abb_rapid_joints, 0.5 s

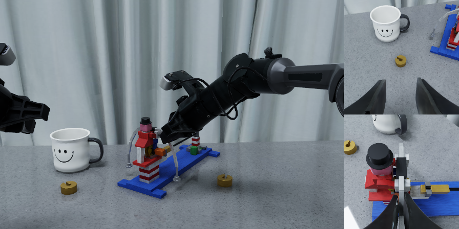R joints 26 111 -99 35 40 -48, 446 20 122, 44 63 -65, 82 -57 0, 5. L joints 0 51 -53 -14 43 17, 280 259 199, 81 -15 -57, -19 -98 -1, 32. Camera -287 31 369, 96 -3 -27, -3 -100 0
T_ROB_R: MoveAbsJ [26.0,110.6,-98.6,34.9,40.5,-47.7], vmax, fine, tool0;
T_ROB_R: g_MoveTo 4.7;
T_ROB_L: MoveAbsJ [0.3,50.5,-53.5,-14.4,42.7,16.9], vmax, fine, tool0;
T_ROB_L: g_MoveTo 31.6;

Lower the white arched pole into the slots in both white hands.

T_ROB_R: MoveAbsJ [25.9,111.0,-97.6,36.0,39.7,-49.3], vmax, fine, tool0;
T_ROB_R: g_MoveTo 0.0;
T_ROB_L: g_MoveTo 31.7;
